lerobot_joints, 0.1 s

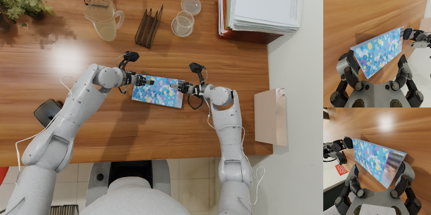R joints -57 -57 68 -73 -14 -1 66, 495 -200 61, 30 64 -71, 11 -76 -64, 111. L joints 39 -83 -46 -52 17 -1 -56, 513 -30 63, 16 -68 -71, -27 -72 63, 111. Camera 303 16 921, 9 -16 -98, 3 -99 16
{"right_j1.pos": -56.9, "right_j2.pos": -56.6, "right_j3.pos": 68.0, "right_j4.pos": -72.8, "right_j5.pos": -13.6, "right_j6.pos": -0.9, "right_j7.pos": 65.9, "right_grip.pos": 92, "left_j1.pos": 39.1, "left_j2.pos": -82.8, "left_j3.pos": -46.2, "left_j4.pos": -51.8, "left_j5.pos": 16.6, "left_j6.pos": -0.9, "left_j7.pos": -56.2, "left_grip.pos": 92}

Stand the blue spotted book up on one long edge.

{"right_j1.pos": -56.8, "right_j2.pos": -57.2, "right_j3.pos": 67.7, "right_j4.pos": -73.0, "right_j5.pos": -13.8, "right_j6.pos": -0.6, "right_j7.pos": 65.6, "right_grip.pos": 91, "left_j1.pos": 39.1, "left_j2.pos": -83.7, "left_j3.pos": -46.0, "left_j4.pos": -51.5, "left_j5.pos": 16.5, "left_j6.pos": -1.0, "left_j7.pos": -56.2, "left_grip.pos": 91}
